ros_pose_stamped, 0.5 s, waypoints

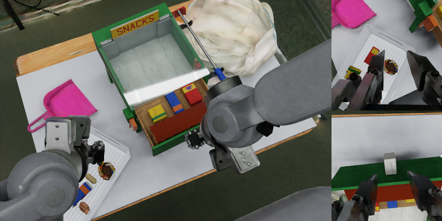R 321 -122 189, 24 3 -97, -10 99 0, 43. L 389 114 221, 45 -21 -87, -41 -91 0, 30. Camera 107 48 979, 36 -14 -92, -37 -93 0
right_pose: {position: {x: 0.3210, y: -0.1221, z: 0.1891}, orientation: {x: -0.051, y: 0.991, z: 0.007, w: 0.121}}
right_gripper: {position: 0.0426}
left_pose: {position: {x: 0.3886, y: 0.1137, z: 0.2207}, orientation: {x: 0.944, y: -0.204, z: 0.252, w: 0.057}}
left_gripper: {position: 0.0301}

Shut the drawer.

right_pose: {position: {x: 0.3298, y: -0.1223, z: 0.1357}, orientation: {x: -0.049, y: 0.992, z: 0.006, w: 0.120}}
right_gripper: {position: 0.0418}
left_pose: {position: {x: 0.3890, y: 0.1135, z: 0.2211}, orientation: {x: 0.944, y: -0.204, z: 0.252, w: 0.057}}
left_gripper: {position: 0.0312}
